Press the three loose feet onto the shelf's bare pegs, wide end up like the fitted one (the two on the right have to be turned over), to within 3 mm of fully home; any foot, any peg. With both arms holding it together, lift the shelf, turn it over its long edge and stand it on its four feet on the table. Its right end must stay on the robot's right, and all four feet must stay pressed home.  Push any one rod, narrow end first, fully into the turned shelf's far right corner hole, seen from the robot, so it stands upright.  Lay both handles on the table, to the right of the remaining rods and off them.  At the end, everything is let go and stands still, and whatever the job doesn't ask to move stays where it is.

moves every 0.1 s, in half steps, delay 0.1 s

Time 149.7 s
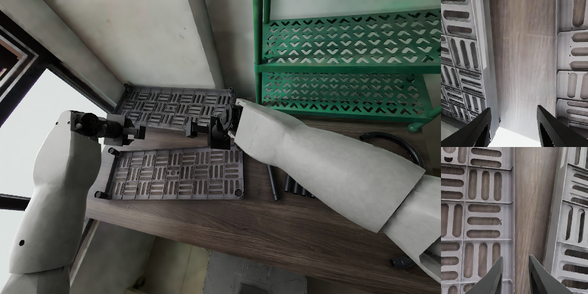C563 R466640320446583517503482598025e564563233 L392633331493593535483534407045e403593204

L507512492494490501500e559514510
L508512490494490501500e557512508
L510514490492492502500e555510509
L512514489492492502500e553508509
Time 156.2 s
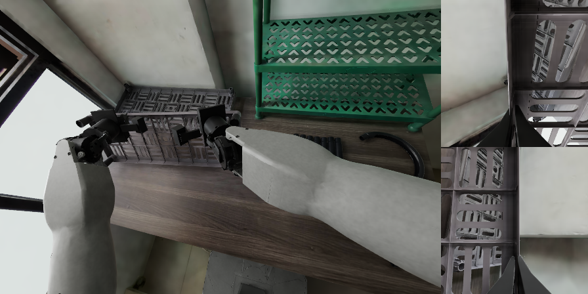C563 R469605324456538581506411545003e582564222 L402606334494545589494589454003e430600182

R501478465536504496498 L501488467534506495498
R498482464538504494498 L501494465534506495498
R498488462538504494498 L500500463534504495498e488496435
R500496461538504494498 L502508461536504494498e482494436
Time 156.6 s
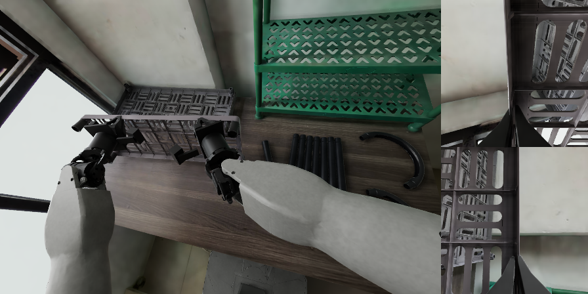C563 R468601317459514590503402517003e583569217 L401601329498518598497598482003e428600170

R497506458536504494498 L497516458534504495498
R494512454535504492498e483546450 L497518458533504493498
R492508455535504492498e476550448 L499518457533506493498
R494514452535506492498 L495516458534504495498e481494467
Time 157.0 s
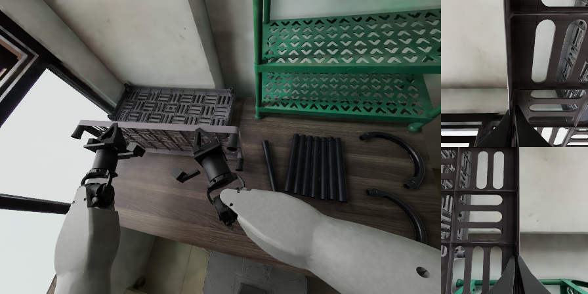C563 R467602307460492592498400490003e581575210 L401602321501491600502600509003e426599161

R493514457534506495498 L493518460532504495498e474494475
R493508475520502496498 L491514477518502496498
R492506481516502497498e478530466 L494514483514504497498
R495500485520502496498e477532460 L499506484518504496498
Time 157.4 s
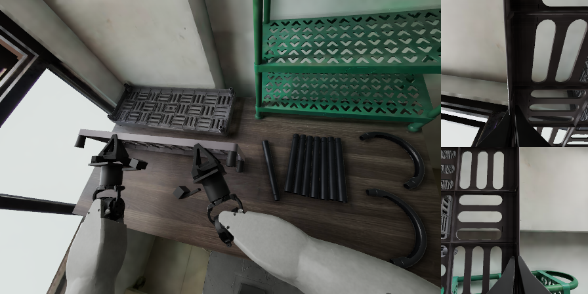C563 R465604301460480590495403476003e577581203 L399604315500476597505597524003e424598158

R498506482518504498498 L501510485516504497498
R496516482512504497498 L499520488510502498498e483498498
R495506489512502497498 L498512490510502498498e479498498
R496504493512502497498e482520473 L494508491508502498498
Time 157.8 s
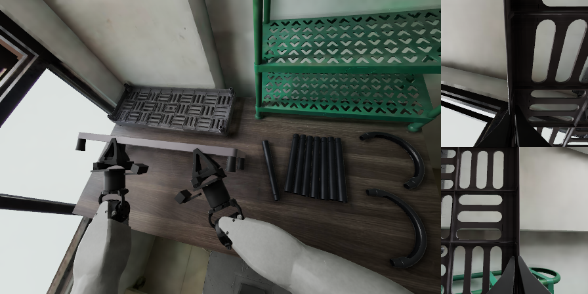C563 R465606297462471588493406466003e574585198 L399606312501466594507594534003e423598159

R497502495508502498498e481522469 L498508492506502499498
R498508490506502499498 L503510493506502499498
R498508490508502498498 L503514493508504498498
R499502496506502499498e486512485 L502508498
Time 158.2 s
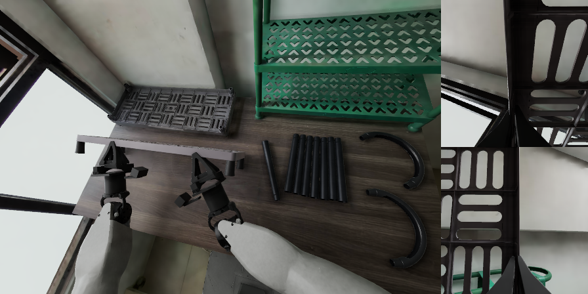C563 R464606295462465586492409459003e571588194 L398606310501459591509591541003e421598159

R501500504e489508488 L505506505
R503502503 L507504505
R503502505 L505504503
R502500508 L505504503
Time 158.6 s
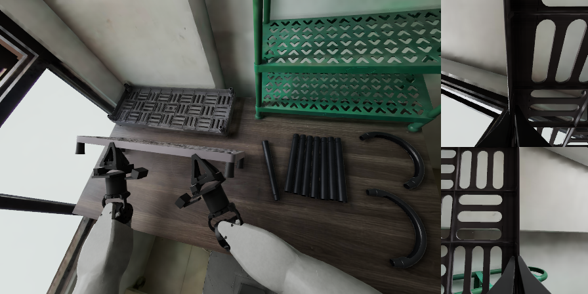C563 R464607295462464585491409458003e570589192 L398606310502458591509591542003e421598159

R501498506 L505504503
R501498504 L505502503
R501498504 L505502503
L502504502
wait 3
L502502500498500500540
L500502500498500500540
L500498498500500500540
L502496498502500500521
L502496498502500500508
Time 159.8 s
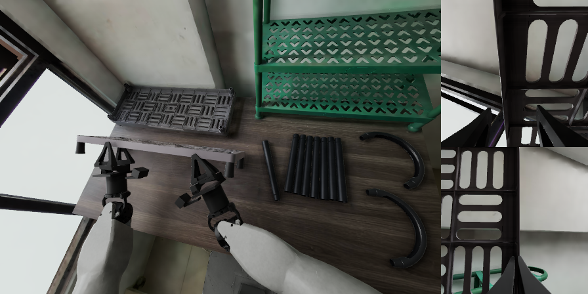C563 R464607295462464585491409458003e570589192 L398607311502460592509591540051e421598159

hold
hold
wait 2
L500502502484500503500
L500504502467500507500
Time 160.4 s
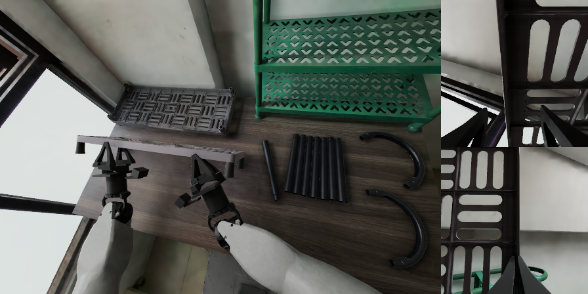C563 R464607295462464585491409458003e570589192 L399608312503467594508594533051e420598157

L500496498454500512500
L494498493446498514500
L494498493442498515500
L497494497441500513500
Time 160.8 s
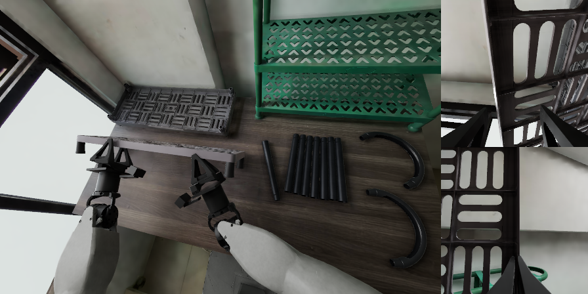C563 R464607295462464586491409458003e570589192 L398610311504502600500600498051e418596152

L498492498441500513500
L497490503446500514500
L497486503465500510500
L498488509461500510500
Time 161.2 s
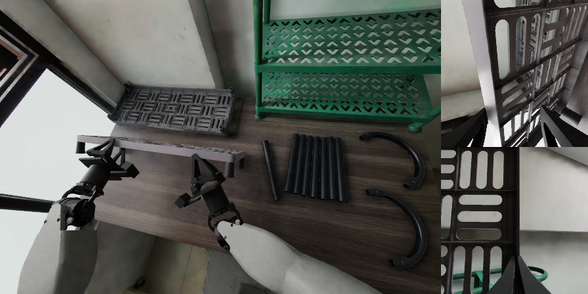C563 R464607295462465586491409458003e570589192 L397610310501541591491591459051e411596155

L499500506447500511500
L502496510441502513500
L503492516440502515500
L501492516444500514500
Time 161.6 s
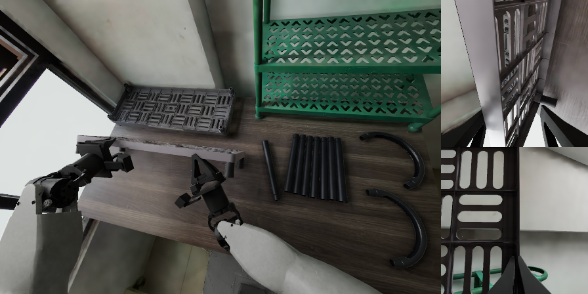C563 R464607295462465586491409458003e570589192 L397613310496575566485565426052e404596168

L500490518446500514500
L498488519461500510500
L496486519475500506500
L498492511488500503500
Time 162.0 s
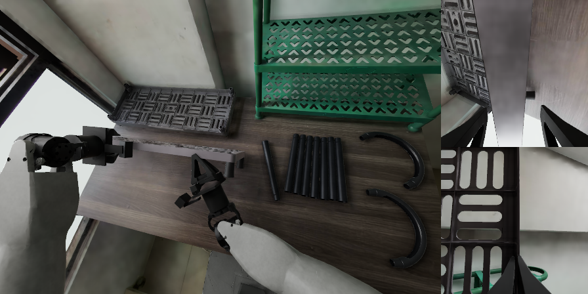C563 R464607295462465586491409458003e570589192 L397610313491589546481543412052e399595183

hold
L502504500500500500460
L502504498500500500460
L500504498498500500462
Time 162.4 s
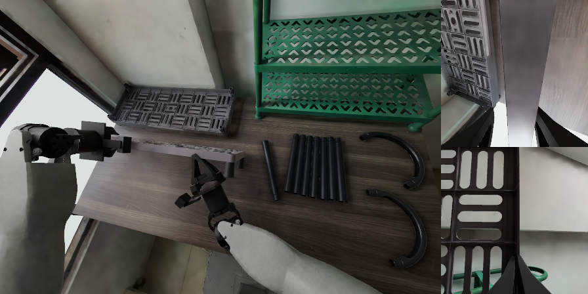C563 R464607295463465586491409459003e570589192 L397611313491589544481542411021e399595185

L500502500500500500480
L500500500500500500480
L500502498500500500480
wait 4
R500500500500500500540
R500502500500500500540
